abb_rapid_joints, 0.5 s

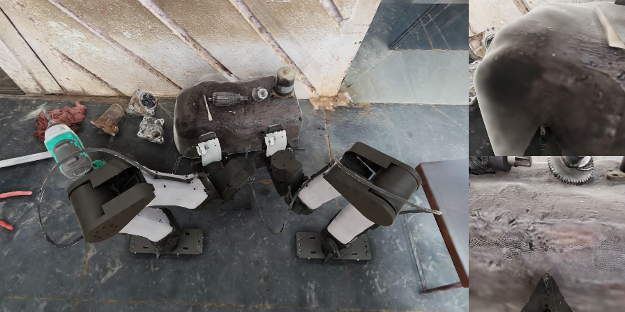R joints 47 90 11 66 28 7, 295 -35 113, 94 30 -19, 30 -95 0, 0. L joints -55 76 18 11 -75 -45, 258 142 115, 90 39 -21, 39 -92 -2, 0. Camera -164 30 842, 47 2 -88, 3 -100 -1
T_ROB_R: MoveAbsJ [47.1,90.3,11.4,66.4,28.2,6.9], vmax, fine, tool0;
T_ROB_R: g_MoveTo 0.0;
T_ROB_L: MoveAbsJ [-55.3,76.1,17.8,11.3,-74.5,-45.1], vmax, fine, tool0;
T_ROB_L: g_MoveTo 0.0;

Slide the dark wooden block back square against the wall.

T_ROB_R: MoveAbsJ [47.7,94.6,15.4,70.4,35.1,8.6], vmax, fine, tool0;
T_ROB_L: MoveAbsJ [-47.9,74.8,15.4,27.5,-67.7,-34.3], vmax, fine, tool0;
